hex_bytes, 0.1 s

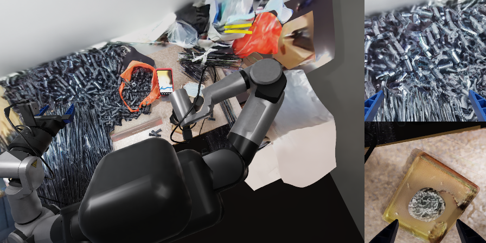R 1 810 135, 0 100 0, -98 0 -20, 68. L -520 643 161, -5 59 81, 100 0 6, 102. Camera 875, -1 99 16, 100 1 0

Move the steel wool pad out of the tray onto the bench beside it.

80080080080080080056A800800800800800800000
